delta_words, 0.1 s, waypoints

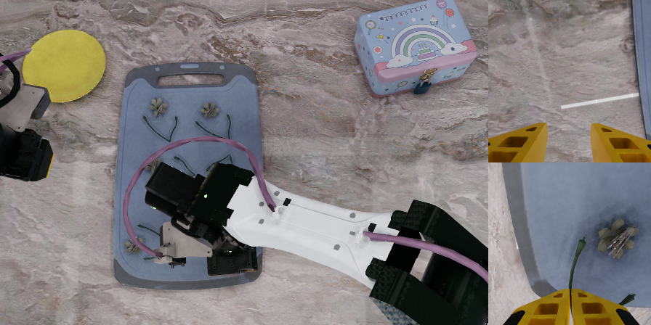R -34 821 177, 1 100 -1, -8 1 100, 1. L -330 744 290, 3 99 13, 98 0 -21, 30. Camera 871, -2 93 36, 100 2 0

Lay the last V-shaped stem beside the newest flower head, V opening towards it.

R left 2 up 3 away 1 tipaway 1 ccw 2 close 1 L up 2 away 1 tipaway 0 close 1
